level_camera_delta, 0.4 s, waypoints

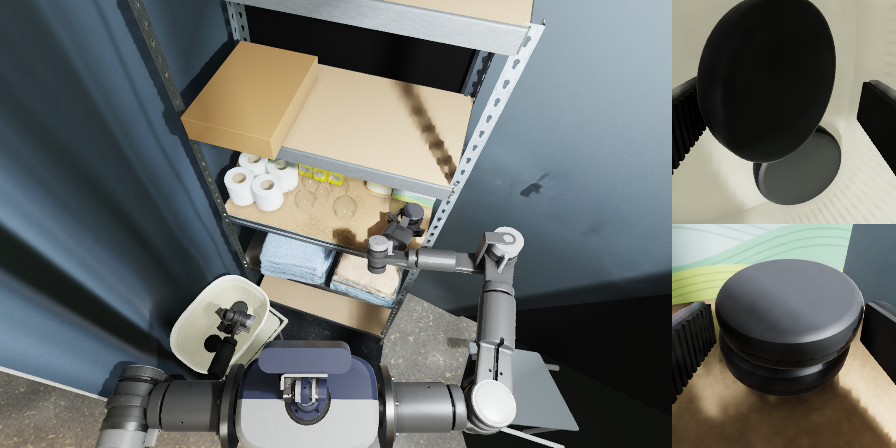R 303 1103 751, 47 37 80, 86 1 -51, 73. L -439 1654 526, -25 94 21, -71 -33 62, 72. Camera 1136, 2 84 54, 100 -3 0

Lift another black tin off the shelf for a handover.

R505499507499500499494 L509477492500500499502
